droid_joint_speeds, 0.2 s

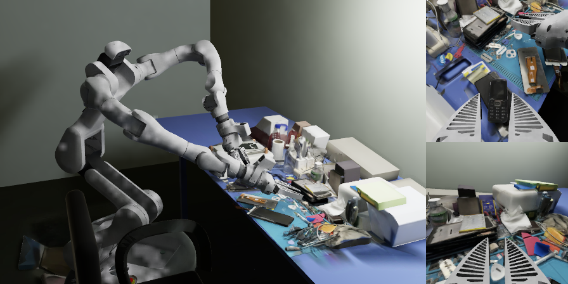R joints 29 -34 -111 -64 97 5 -7, 847 -101 60, 84 35 -41, 39 -92 0, 29. L joints -63 22 126 -100 -158 11 49, 603 12 72, 46 -6 -89, -14 -99 0, 61. Camera 1066 -1665 841, -32 88 -34, 94 34 0

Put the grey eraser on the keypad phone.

[-0.14, 0.05, 0.23, 0.11, -0.16, -0.09, 0.02, 0.76, -0.24, 0.35, 0.09, -0.50, 0.23, -0.07, -0.07, 0.48]
